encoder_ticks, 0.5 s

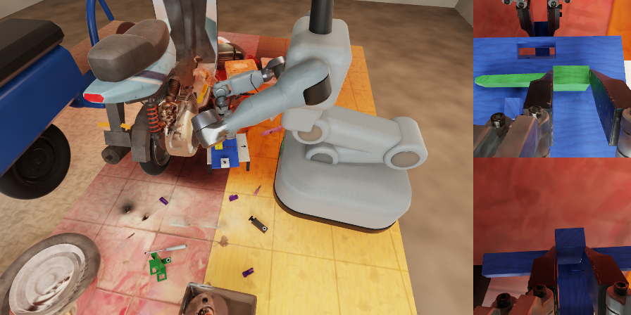R joints -40 64 -8 67 139 -2 73, 420 -172 52, -8 24 -97, -94 -33 0, 18. L joints -3 -66 94 -91 -70 10 -12, 368 -107 139, 22 -61 -77, -94 -33 0, 25. Camera 63 880 1126, 16 -63 -76, -97 -25 0
1597,2779,1953,2807,3634,2021,2875,18,2019,1296,3112,1007,1251,2161,1907,25

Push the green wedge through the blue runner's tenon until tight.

1611,2776,1911,2777,3658,2021,2841,13,2019,1296,3112,1007,1251,2161,1907,0
